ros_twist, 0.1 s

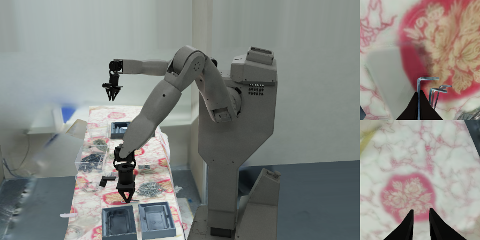R 752 -253 127, 12 19 -97, 98 -15 9, 18. L 323 693 13, 1 -5 -100, 21 -98 5, 2. Base. Head 22 56. Camera -178 2013 866, 20 -92 -34, -98 -21 0

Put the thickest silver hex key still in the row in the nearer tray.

right_twist: {linear: {x: 0.000, y: 0.000, z: 0.000}, angular: {x: 0.00, y: 0.00, z: 0.00}}
right_gripper: {position: 0.018}
left_twist: {linear: {x: 0.000, y: -0.009, z: 0.136}, angular: {x: 0.00, y: -0.01, z: -0.02}}
left_gripper: {position: 0.000}
cmd_vel: {linear: {x: 0.000, y: 0.000}, angular: {z: 0.00}}
head: {pan: 0.00, tilt: 0.00}
